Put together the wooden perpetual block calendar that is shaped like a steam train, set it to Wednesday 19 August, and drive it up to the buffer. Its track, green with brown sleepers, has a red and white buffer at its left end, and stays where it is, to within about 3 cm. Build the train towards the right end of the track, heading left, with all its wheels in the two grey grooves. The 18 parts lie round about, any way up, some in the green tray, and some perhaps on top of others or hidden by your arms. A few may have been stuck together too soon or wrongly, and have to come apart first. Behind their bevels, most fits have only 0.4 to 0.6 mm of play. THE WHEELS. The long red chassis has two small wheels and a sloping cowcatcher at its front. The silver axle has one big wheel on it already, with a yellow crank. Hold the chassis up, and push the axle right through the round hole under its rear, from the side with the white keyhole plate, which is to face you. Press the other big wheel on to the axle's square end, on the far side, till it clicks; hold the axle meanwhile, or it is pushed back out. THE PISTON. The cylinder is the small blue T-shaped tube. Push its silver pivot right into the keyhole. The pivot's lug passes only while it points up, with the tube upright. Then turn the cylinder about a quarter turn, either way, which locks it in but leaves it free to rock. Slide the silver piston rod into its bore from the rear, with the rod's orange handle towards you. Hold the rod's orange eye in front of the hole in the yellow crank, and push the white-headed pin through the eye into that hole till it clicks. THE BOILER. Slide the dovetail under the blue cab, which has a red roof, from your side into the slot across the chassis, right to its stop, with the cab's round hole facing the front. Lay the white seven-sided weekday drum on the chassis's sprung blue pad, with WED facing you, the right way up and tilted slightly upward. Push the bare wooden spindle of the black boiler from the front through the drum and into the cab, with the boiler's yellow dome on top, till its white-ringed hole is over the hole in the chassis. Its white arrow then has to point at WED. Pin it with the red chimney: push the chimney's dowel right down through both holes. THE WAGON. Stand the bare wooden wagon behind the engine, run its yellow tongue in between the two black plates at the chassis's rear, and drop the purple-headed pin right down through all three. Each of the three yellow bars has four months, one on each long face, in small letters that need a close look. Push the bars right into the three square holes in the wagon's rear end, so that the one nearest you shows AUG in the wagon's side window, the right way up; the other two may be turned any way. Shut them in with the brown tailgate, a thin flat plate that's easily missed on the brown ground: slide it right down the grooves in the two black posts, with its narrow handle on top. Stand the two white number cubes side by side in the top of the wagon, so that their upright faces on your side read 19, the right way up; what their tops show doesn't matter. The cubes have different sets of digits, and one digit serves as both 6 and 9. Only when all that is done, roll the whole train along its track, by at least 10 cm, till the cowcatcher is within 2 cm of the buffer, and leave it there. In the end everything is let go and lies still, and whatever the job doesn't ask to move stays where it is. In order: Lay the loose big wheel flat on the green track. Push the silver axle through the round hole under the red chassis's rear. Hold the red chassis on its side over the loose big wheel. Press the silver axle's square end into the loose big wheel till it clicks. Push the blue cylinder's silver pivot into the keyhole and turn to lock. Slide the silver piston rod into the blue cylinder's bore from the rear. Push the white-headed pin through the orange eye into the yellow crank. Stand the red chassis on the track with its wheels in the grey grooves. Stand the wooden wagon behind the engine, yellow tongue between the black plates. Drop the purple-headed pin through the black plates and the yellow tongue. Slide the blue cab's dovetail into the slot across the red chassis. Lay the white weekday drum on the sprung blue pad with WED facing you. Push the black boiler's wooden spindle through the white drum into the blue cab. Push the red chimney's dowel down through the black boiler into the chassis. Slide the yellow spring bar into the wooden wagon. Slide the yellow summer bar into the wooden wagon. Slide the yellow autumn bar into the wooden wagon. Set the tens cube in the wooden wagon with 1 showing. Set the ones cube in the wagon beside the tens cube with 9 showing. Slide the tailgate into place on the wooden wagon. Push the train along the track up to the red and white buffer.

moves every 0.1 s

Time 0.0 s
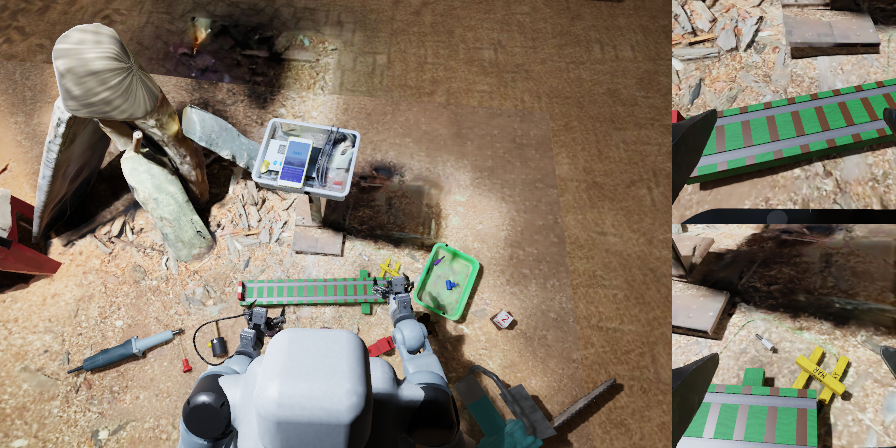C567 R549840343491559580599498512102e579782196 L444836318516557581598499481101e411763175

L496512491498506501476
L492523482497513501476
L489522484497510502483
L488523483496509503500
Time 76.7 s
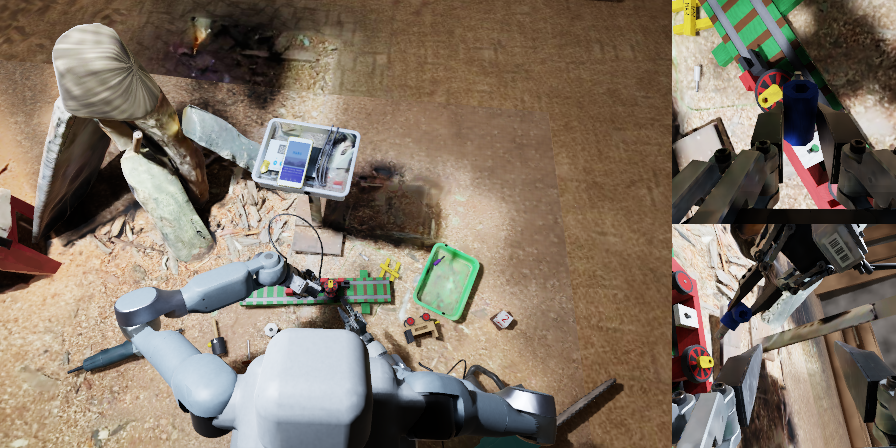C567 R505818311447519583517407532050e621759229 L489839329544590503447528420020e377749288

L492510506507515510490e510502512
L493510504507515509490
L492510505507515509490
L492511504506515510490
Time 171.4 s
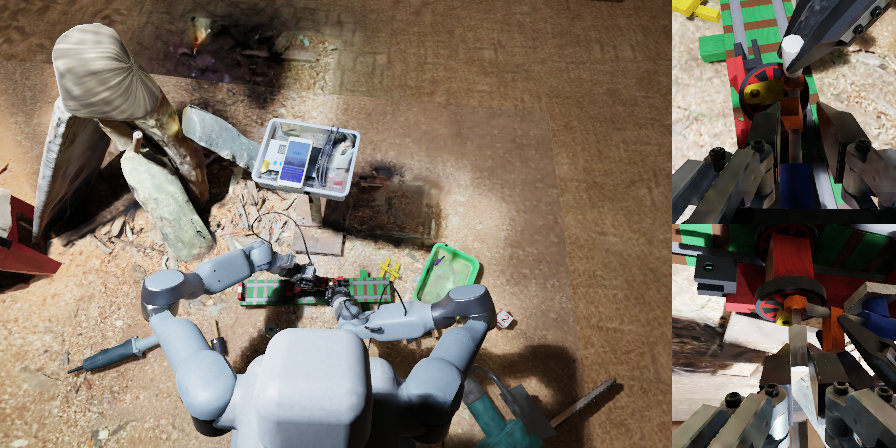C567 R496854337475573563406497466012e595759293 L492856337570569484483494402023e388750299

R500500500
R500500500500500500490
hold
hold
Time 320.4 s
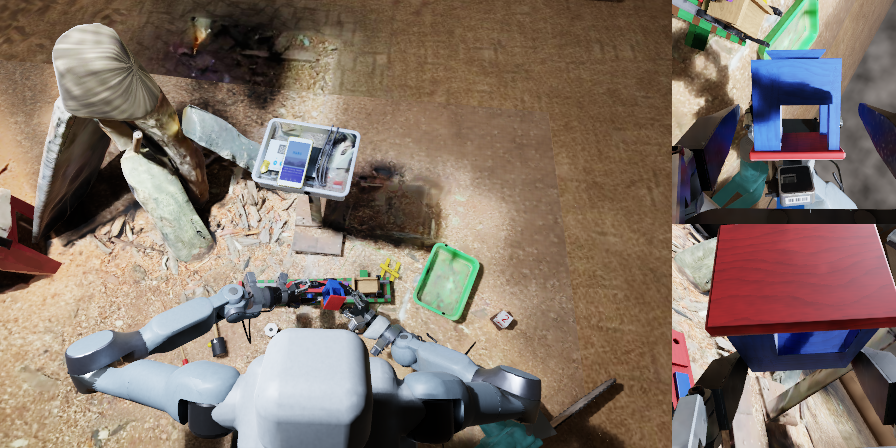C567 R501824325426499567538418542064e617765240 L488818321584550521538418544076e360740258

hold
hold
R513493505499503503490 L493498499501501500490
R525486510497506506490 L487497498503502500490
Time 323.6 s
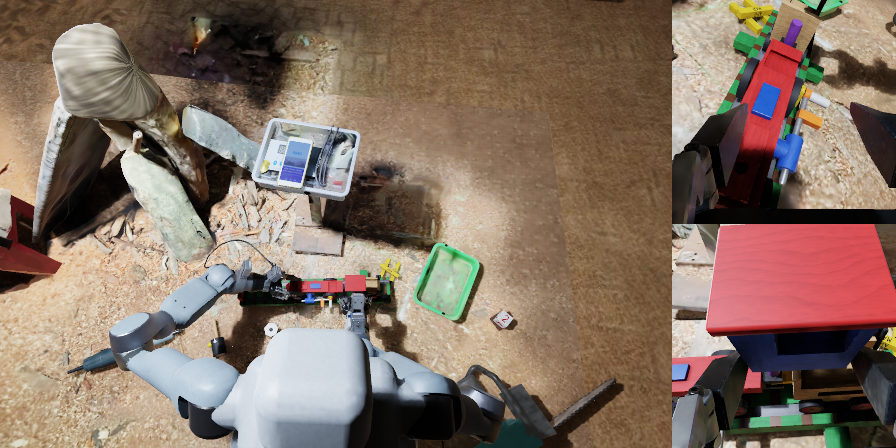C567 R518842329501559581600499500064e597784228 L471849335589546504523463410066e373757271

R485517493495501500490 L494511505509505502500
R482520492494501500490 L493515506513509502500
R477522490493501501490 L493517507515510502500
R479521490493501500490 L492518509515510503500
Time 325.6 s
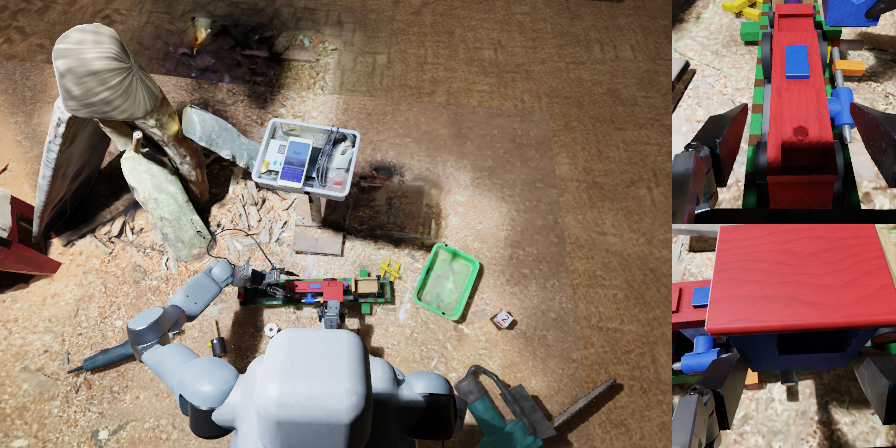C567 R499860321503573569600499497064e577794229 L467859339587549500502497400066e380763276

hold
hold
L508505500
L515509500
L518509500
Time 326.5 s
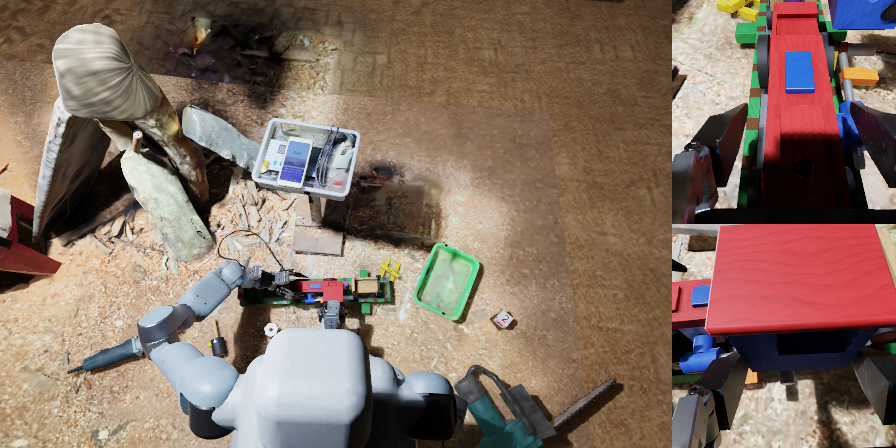C567 R499860321503573569600499497064e577794229 L475864339587549500501497400066e384767277

L506505500
L505505500
L505505500
L505504499
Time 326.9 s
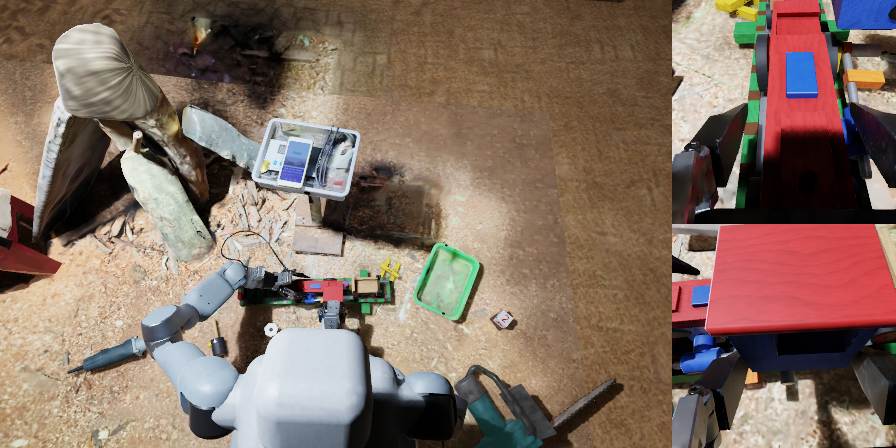C567 R499860321503573569600499497064e577794229 L478865339587549500501497400066e386768278

L503502499
hold
L500500500500500500460
L500500500500500500460
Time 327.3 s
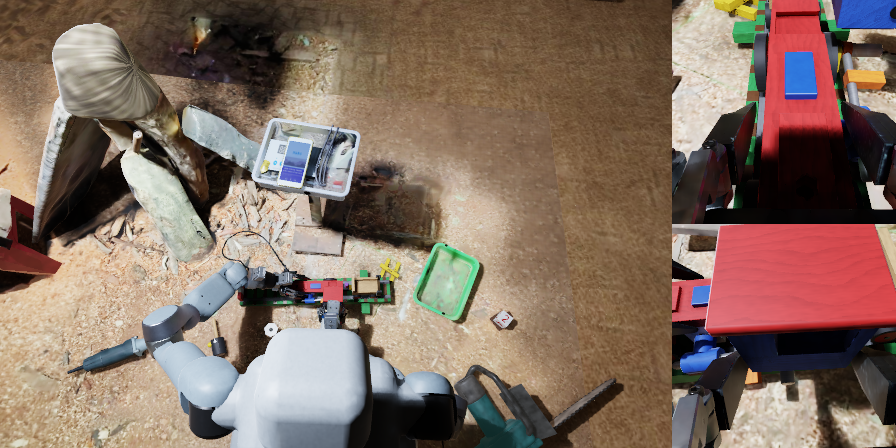C567 R499860321503573569600499497064e577794229 L478866339587549500501497400050e386769278

L500500500500500500460
L500500500500500500460
L500500500500500500460
L500500500500500500460
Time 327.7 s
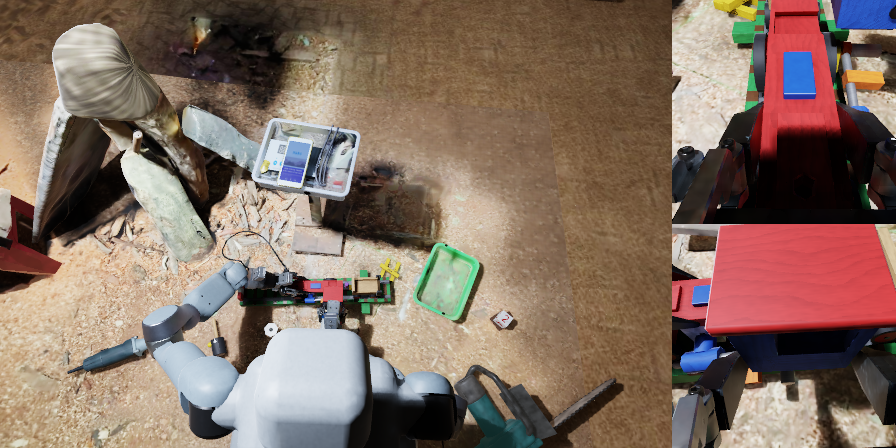C567 R499860321503573569600499497064e576794229 L478866339587549500501497400044e386769278

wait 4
Re502500506 Le500500500
R499503502500504499490
R500504504499507498490
R498503502499505499490
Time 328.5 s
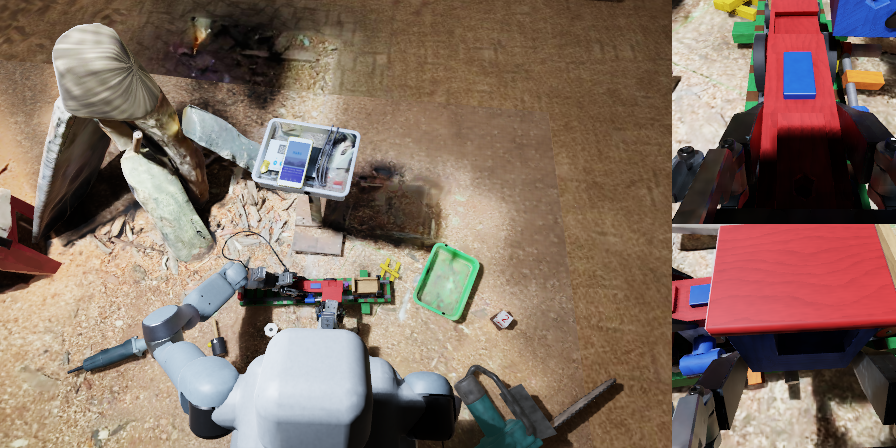C567 R498861322507574567600498492064e573796230 L478866339587549500501497400044e386769278

R501501503e497501506 Le500500500
R502503503500505499490
R500504505499508498490
R498503503499505499490
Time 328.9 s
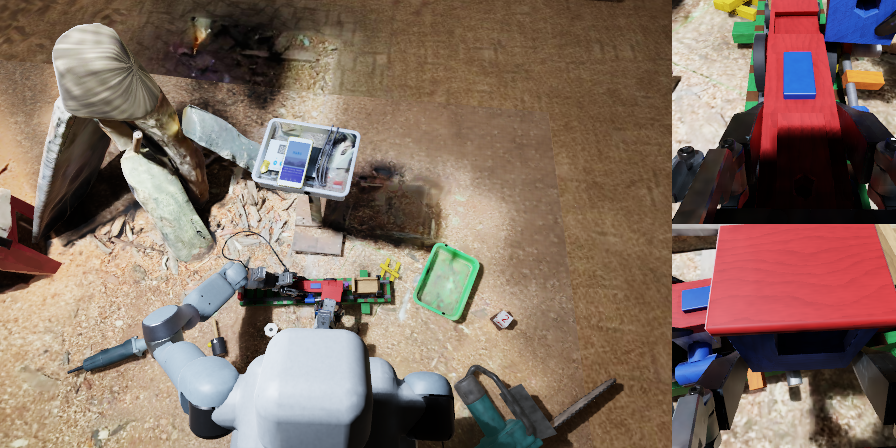C567 R497862323513574566599496485064e568797232 L478866339587549500501497400044e386769278

R501501503
R503501501
R502500501
R502500501
R502500501
R502500501
R502500501
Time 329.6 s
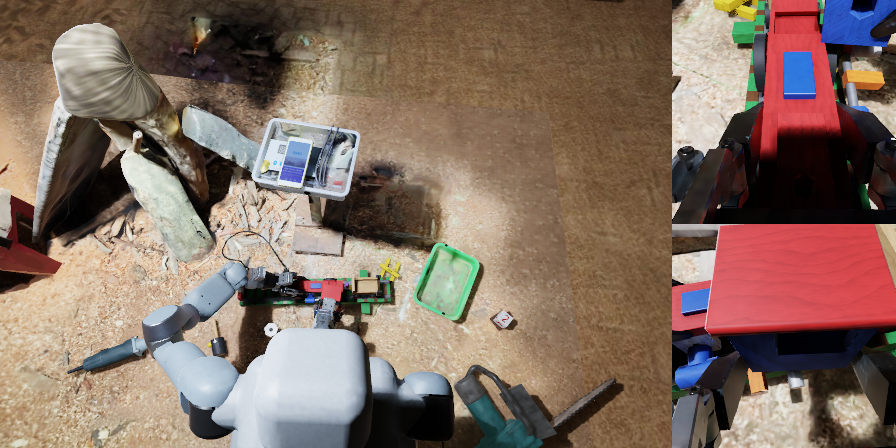C567 R498863323513574566599496484064e568797232 L478866339587549500501497400044e386769278

hold
hold
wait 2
R500500501500500501490
R501501502501500502490
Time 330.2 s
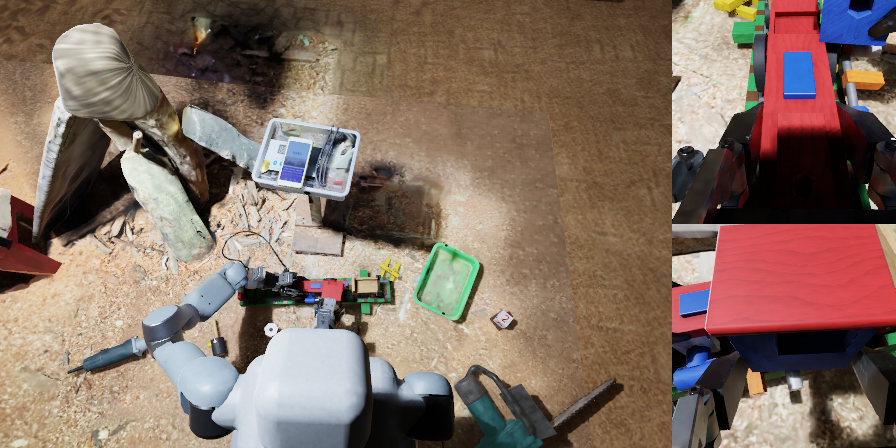C567 R498863323513574566599496484064e568797232 L478866339587549500501497400044e386769278

R501500503
R500500502
R498500502
R497500502
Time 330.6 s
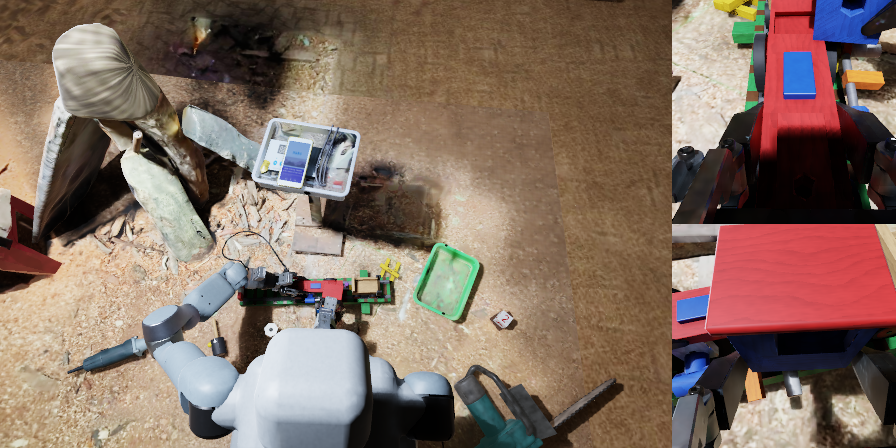C567 R498863324512574567599498484064e568797232 L478866339587549500501497400044e386769278

R496500501e494501495
R495500500e494501494
R497501498499498500490
R498501499499495500490
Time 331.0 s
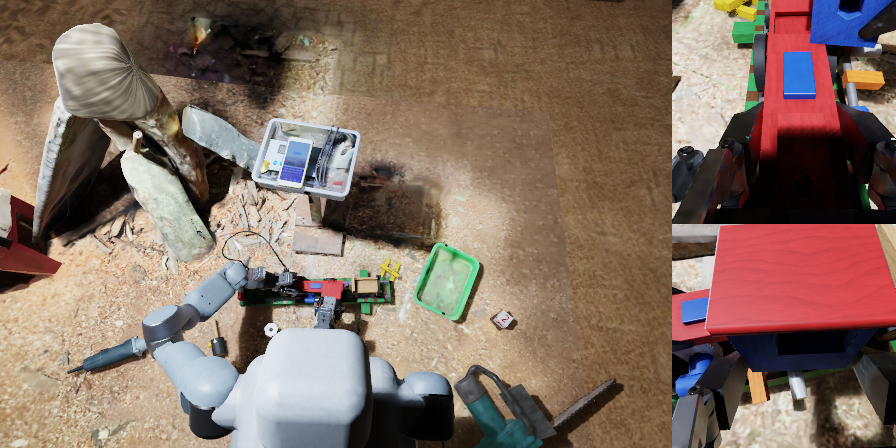C567 R498863325511574567599498486064e568797231 L478866339587549500501497400044e386769278

R499500500500494501490
R500499500500493501490
R500499500500493500490
R500499500500493500490
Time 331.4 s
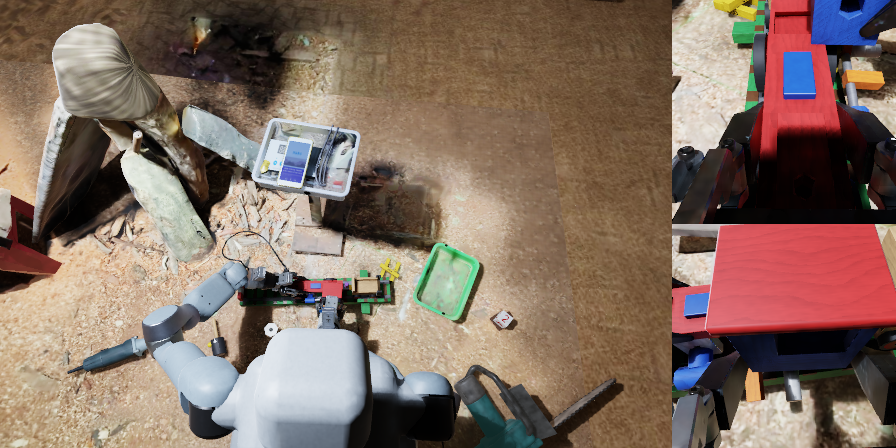C567 R498863325505574567600498495064e574796232 L478866339587549500501497400044e386769278

R499499500500493500490
R500499501500493500490
R499499500499496500490
hold
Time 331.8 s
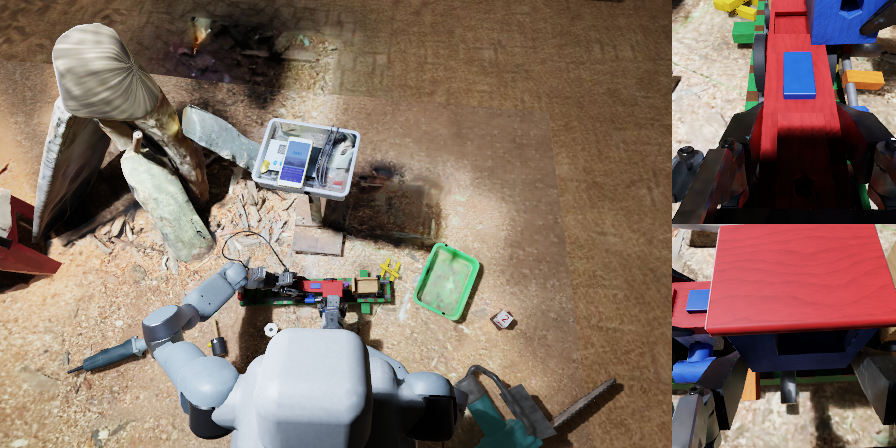C567 R499863326500574567600498502064e578794233 L478866339587549500501497400044e386769278

R498499499
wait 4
R499500500
R500500501
R500499502
R500499503
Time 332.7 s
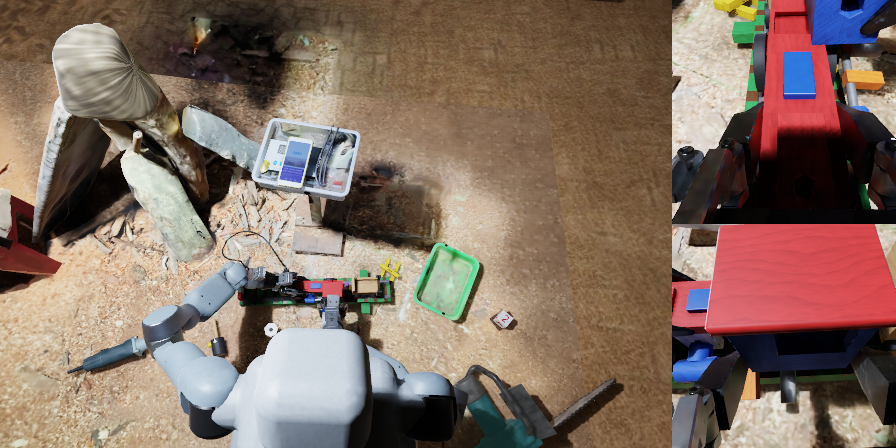C567 R499863326500574567600498502064e578794234 L478866339587549500501497400044e386769278

R500499504
R500499505
R500499507
R500500500
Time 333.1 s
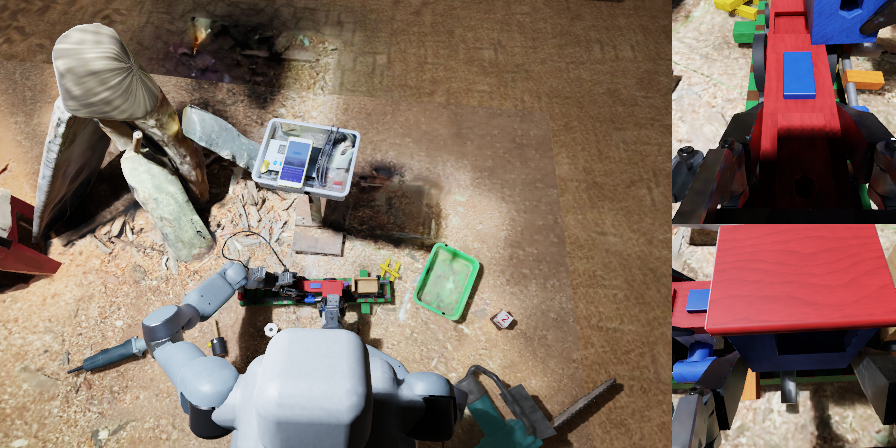C567 R499863326500575567600498502064e578794234 L478866339587549500502497400044e386769278

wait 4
R500500501
R501500502
R501500503
R501500504
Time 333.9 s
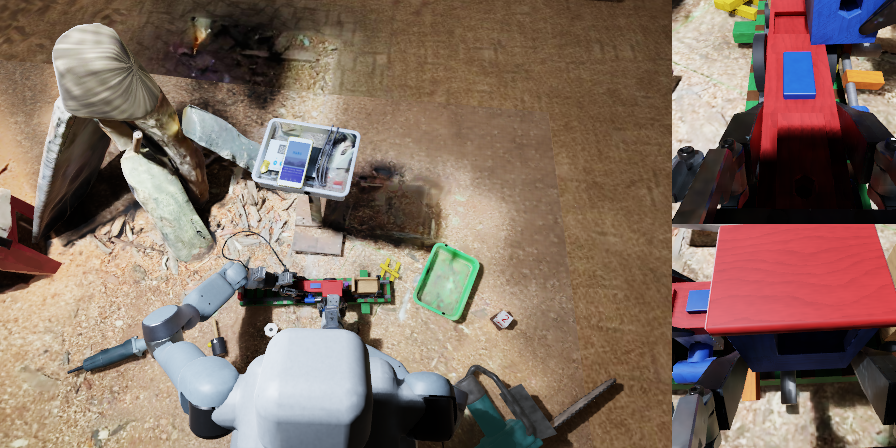C567 R499863326500574567600498502064e578794234 L478866339587549500502497400044e386769278

R501500506
R501499507
R501499508
R501500509
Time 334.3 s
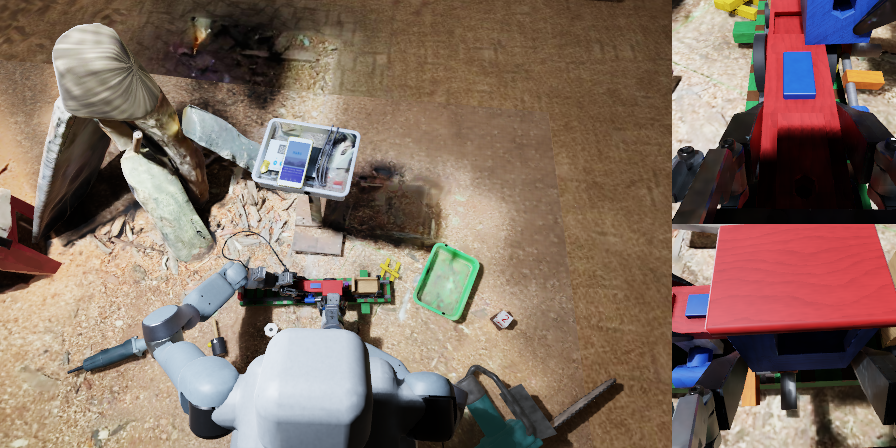C567 R499863327500574567600498502064e578794235 L478866339587549500502497400044e386769278

R500500500
R500500500
hold
hold
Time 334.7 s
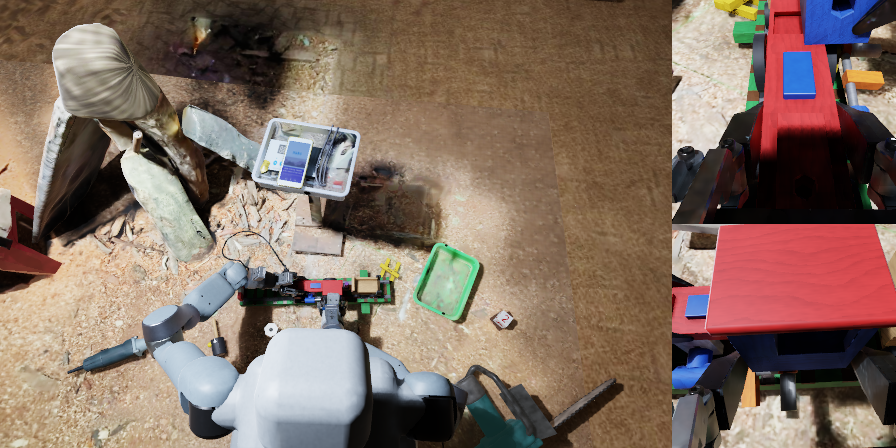C567 R499863327500574567600498502064e578794235 L478866339587549500502497400044e386769278

hold
R500500501500500500514
R500500501500500500508
R500500500500500500506
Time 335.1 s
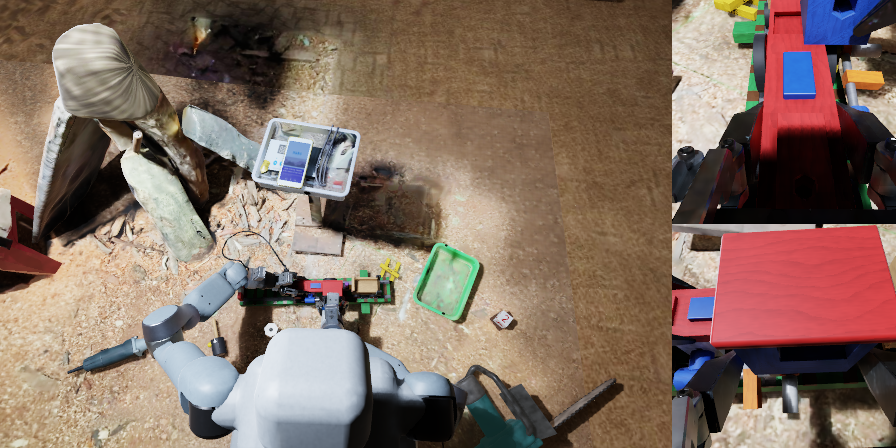C567 R498863328500574567600498502071e577794235 L478866339587549500501497400044e386769278

hold
hold
R501502499
R501502499
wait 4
R501502495
R501502492
R501502490
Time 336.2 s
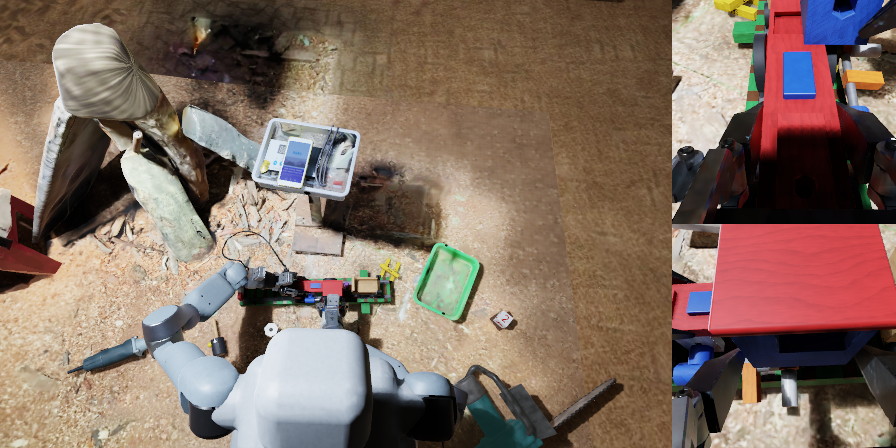C567 R498863326500574567600498502071e578794234 L478866339587549500501497400044e386769278

R500502491
R501502492
R501502491
R501502492
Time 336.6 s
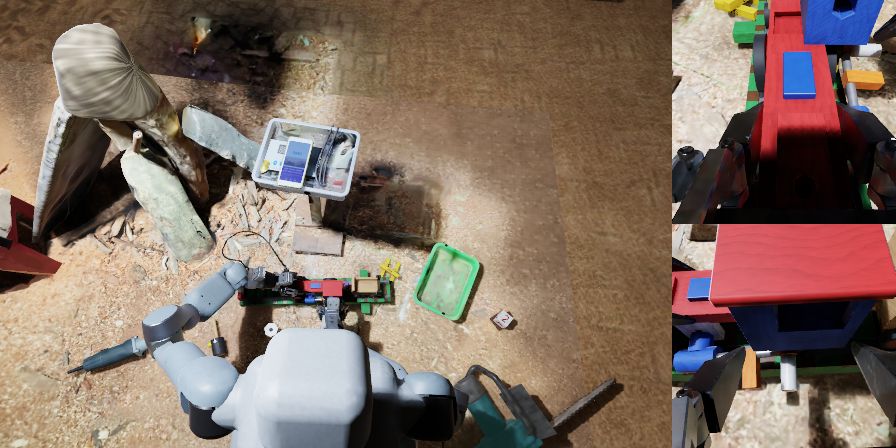C567 R498864323500574567600498502071e578794232 L478866339587549500501497400044e386769278

R500501495500500500460
R501500498500500500460
R501500499500500500460
R501500499500500500460
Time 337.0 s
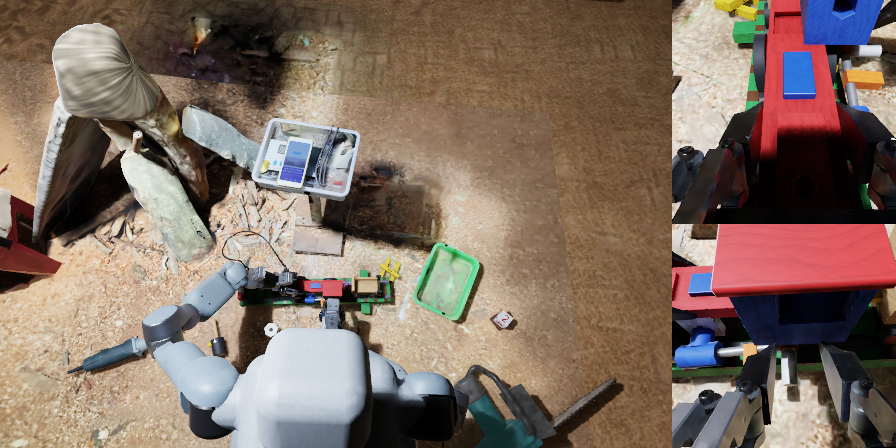C567 R498864323500574567600499502023e578794232 L478866339587549500501497400044e386769278

R501500499500500500470
R501500499500500499485
hold
hold
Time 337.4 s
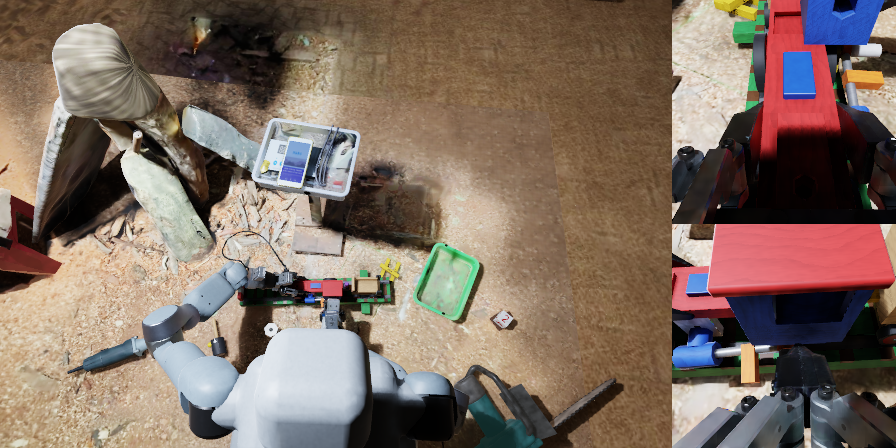C567 R499864323500574567600498502000e578794232 L478866339587549500501497400044e386769278

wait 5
R500501503
R500501506
R500500508
R501499509
R501499509
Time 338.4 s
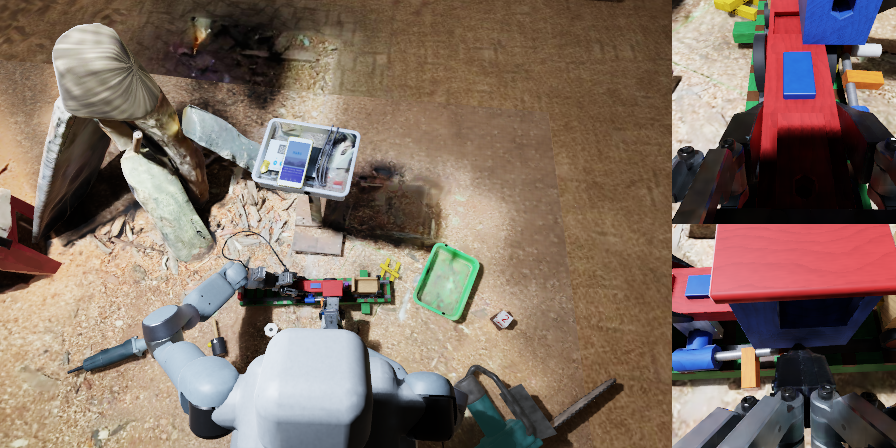C567 R498865324500574567600498502000e578794233 L478866339587549500502497400044e386769278

R501499509
R500499509
R500499508
R501499507
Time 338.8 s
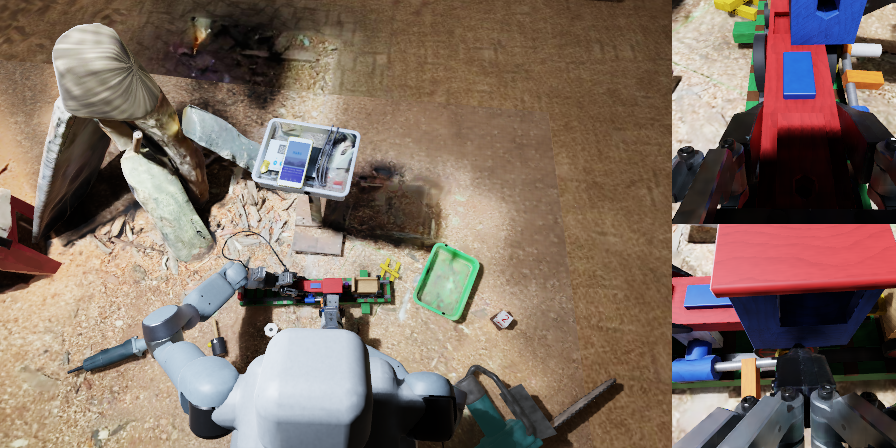C567 R498865326500574567600498502000e577794234 L478866339587549500502497400044e386769278

R501499507
R501499508
R501499508
R501499508
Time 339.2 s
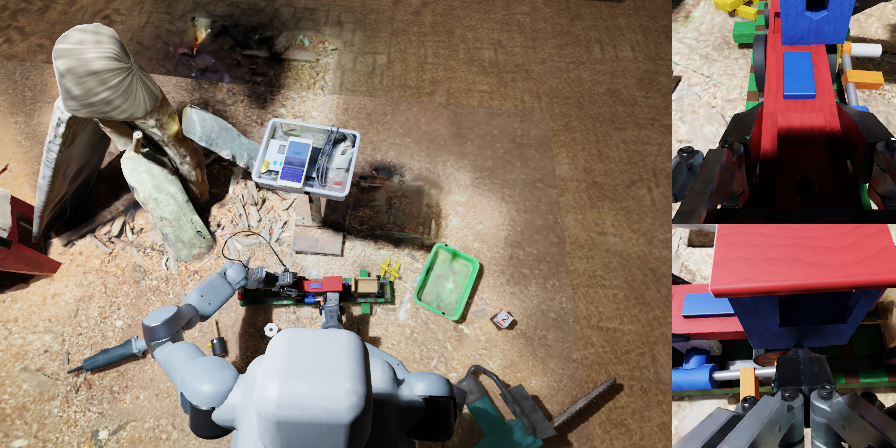C567 R498865328500574567600498502000e577795235 L478866339587549500502497400044e386769278

R500499507
R500499508
R501499508
R501499508
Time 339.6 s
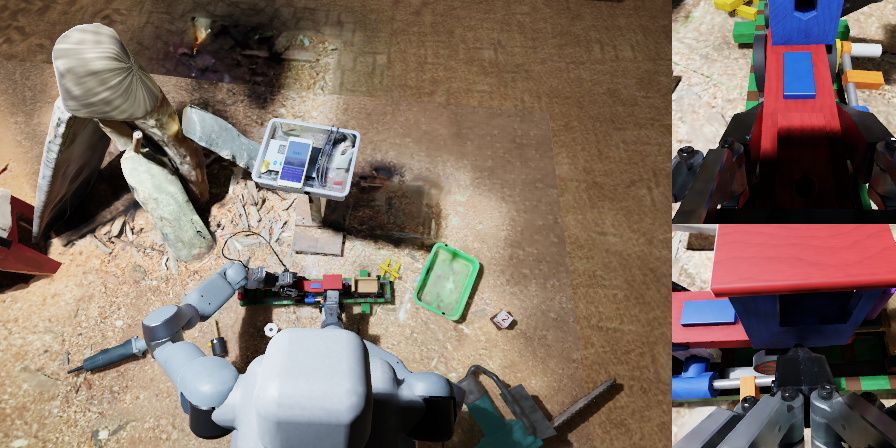C567 R498865330500574567600498502000e576795236 L478866339587549500502497400044e386769278

R501499508
R501499508
R501499508
R501499508
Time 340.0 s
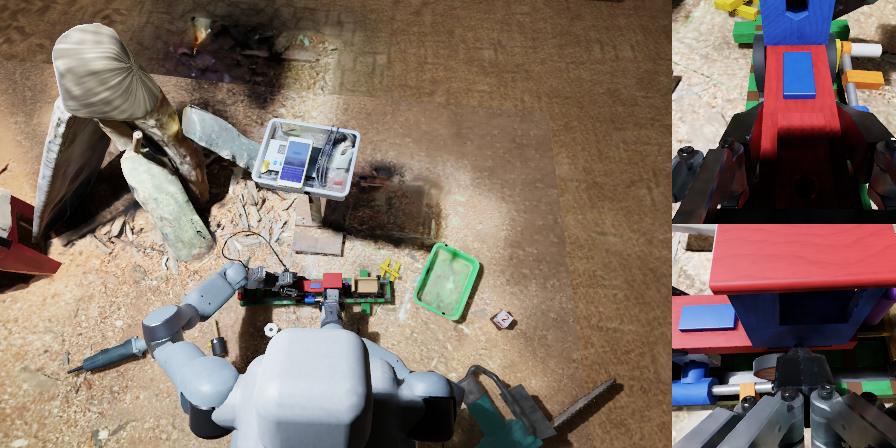C567 R498865331500575567600498503000e576795237 L478866339587549500502497400044e386769278

R501498510
R501497509
R502496509
R500500500500500500500
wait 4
R500499498
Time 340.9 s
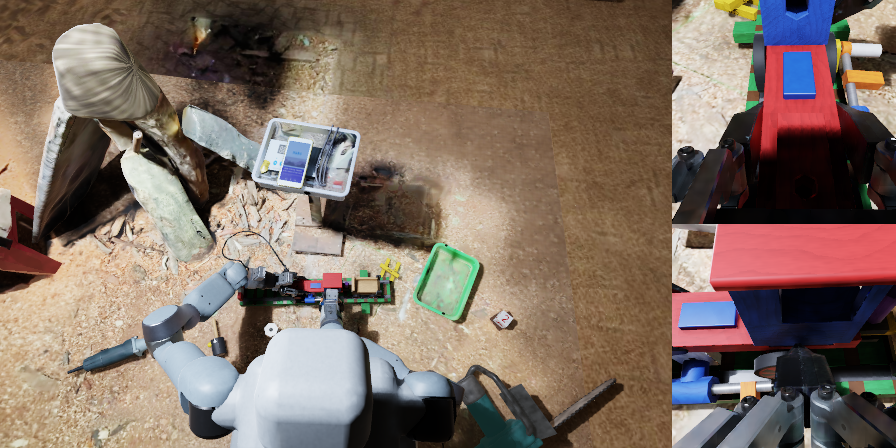C567 R498866331500575566600497503000e576795237 L478866339587549500502497400044e386769278

R500499495
R500500492
R501500491
R501501490
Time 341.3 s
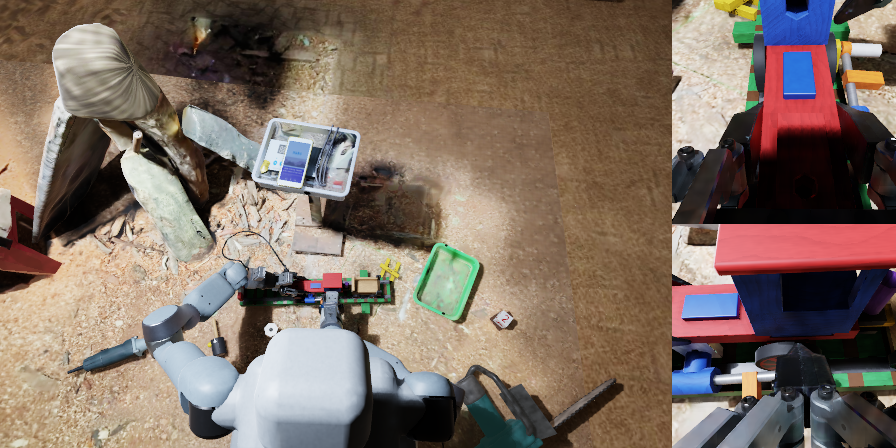C567 R498866329500575566600497503000e576795236 L478866339587549500502497400044e386769278

R501500492
R500500494 L500500500500500500514
R501500497 L500500501500500500510
L500500501500500500508
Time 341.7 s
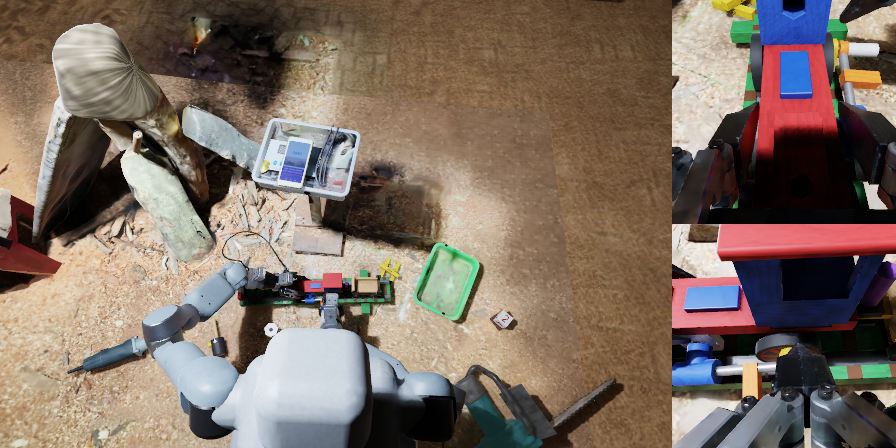C567 R498865327500575566600497503000e576795235 L478866338587549499501497400052e386769278

L500500502
L499500502
L499500502
L499500502
L499500502
L500500502
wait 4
L489491501500500500520
L477483500500500500520
